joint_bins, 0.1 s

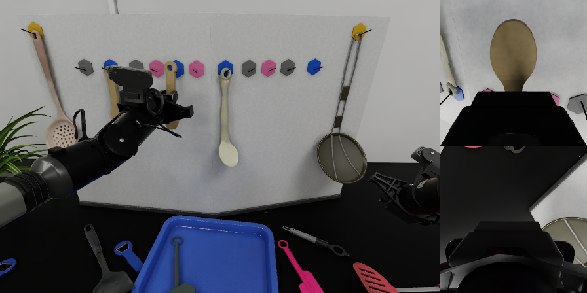R joints -17 85 -66 -4 32 33, 390 -433 206, 64 -26 -73, 64 70 32, 40. L joints -25 106 -98 -38 -14 38, 533 82 426, 95 -28 16, 28 96 1, 19. Camera 1 -12 549, 90 -4 -43, -5 -100 0

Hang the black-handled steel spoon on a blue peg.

118 132 125 124 139 139 123 128 128 128 128 128 128 0
